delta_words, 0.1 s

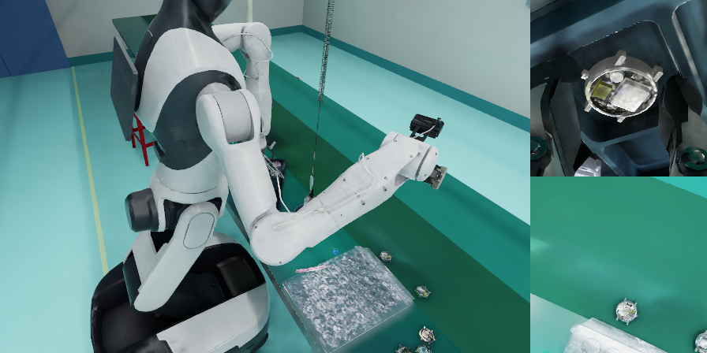R 409 525 684, 50 60 62, 78 0 -62, 120. L -34 865 1062, 0 100 0, 54 0 84, 37. Camera 886, 0 62 78, 100 0 0

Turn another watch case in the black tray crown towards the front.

L left 1 near 2 tipaway 0 open 12
